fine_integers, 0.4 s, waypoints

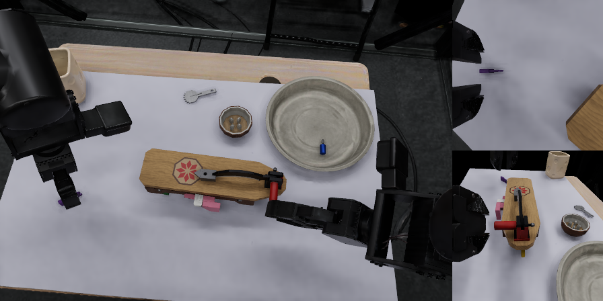R 323 -55 137, 25 71 -66, -3 -68 -74, 0. L 352 342 95, -13 19 -97, -84 -54 1, 32. Camera 155 21 759, 41 3 -91, 7 -100 0
32324,-5488,13748,-23014,1617,-2782,0,35226,34219,9479,-26478,14519,3210,3223

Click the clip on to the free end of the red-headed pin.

32326,-5479,13745,-23011,1614,-2772,0,35137,35337,7129,-26463,14152,3500,3254
